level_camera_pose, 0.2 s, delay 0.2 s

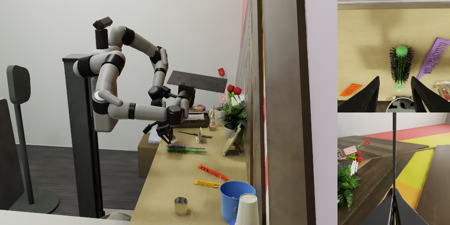R 97 446 1552, 32 -22 92, 5 -97 -25, 2. L 4 774 1711, 34 94 -7, 16 2 99, 44. Camera 841, 0 34 94, 100 0 0
R524611638532478592505403475002 L501693678534594493516502599044

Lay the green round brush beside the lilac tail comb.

R524611638532478592505403475000 L502693679534594496514499599046
